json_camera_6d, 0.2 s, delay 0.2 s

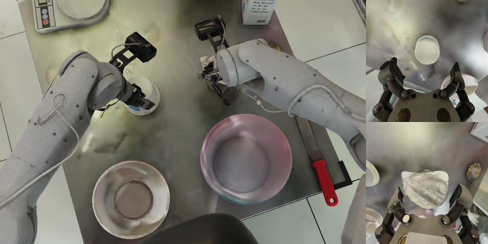R 101 -137 1141, -11 -7 99, 93 -35 8, 121. L -125 -81 1083, 22 -1 98, 75 64 -16, 120. Camera 1159, 0 -26 -97
{"right": {"position": [0.101, -0.137, 1.141], "rotation": [-0.339, -0.935, -0.105, 0.934, -0.348, 0.080], "gripper": 0.121}, "left": {"position": [-0.125, -0.081, 1.083], "rotation": [0.623, -0.769, -0.144, 0.752, 0.639, -0.161], "gripper": 0.120}}

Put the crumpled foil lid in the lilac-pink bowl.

{"right": {"position": [0.101, -0.138, 1.141], "rotation": [-0.339, -0.935, -0.105, 0.934, -0.348, 0.079], "gripper": 0.088}, "left": {"position": [-0.123, -0.082, 1.090], "rotation": [0.622, -0.770, -0.145, 0.753, 0.638, -0.160], "gripper": 0.121}}
